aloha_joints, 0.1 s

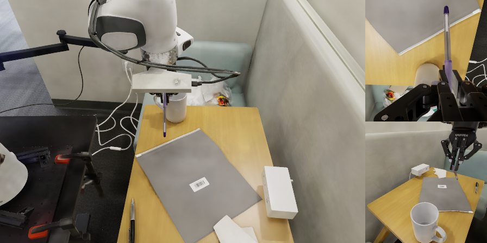R joints 1 1 21 -147 21 155 -82, 428 204 228, 3 22 -97, -100 9 -1, 13. Camera 435 -380 713, 5 70 -71, 100 -8 0
[0.025, 0.022, 0.375, -2.573, 0.370, 2.713, -1.436, 0.14]

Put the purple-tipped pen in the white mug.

[0.054, -0.001, 0.396, -2.519, 0.650, 2.632, -1.665, 0.00]
